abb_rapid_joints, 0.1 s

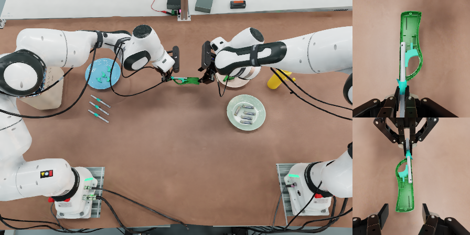R joints 15 29 26 -117 34 161 -81, 497 -66 122, 4 52 -86, 100 -9 -1, 61. L joints 10 47 -50 -107 38 141 32, 510 90 86, 0 -24 -97, -100 2 0, 12. Camera -40 44 1050, 33 1 -95, -2 -100 -2
T_ROB_R: MoveAbsJ [14.6,28.6,26.1,-117.4,34.2,160.8,-80.6], vmax, fine, tool0;
T_ROB_R: g_MoveTo 61.4;
T_ROB_L: MoveAbsJ [9.6,47.3,-50.4,-106.6,37.8,141.4,31.9], vmax, fine, tool0;
T_ROB_L: g_MoveTo 11.6;

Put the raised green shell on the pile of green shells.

T_ROB_R: MoveAbsJ [15.9,32.0,26.3,-115.8,34.3,163.7,-80.5], vmax, fine, tool0;
T_ROB_R: g_MoveTo 62.3;
T_ROB_L: g_MoveTo 0.0;
